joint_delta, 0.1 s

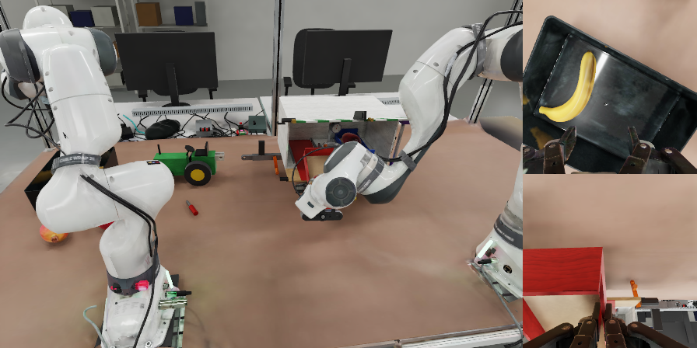R joints 62 25 20 -119 -79 110 -41, 283 7 136, 85 -7 -53, 7 100 -3, 4. L joints 24 27 6 -92 -3 122 92, 592 874 189, 1 1 -100, -86 -52 -1, 59. Camera -546 287 723, 84 -11 -53, -13 -99 1

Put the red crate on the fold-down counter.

R437461514497572604411496 L500500500500500500500501
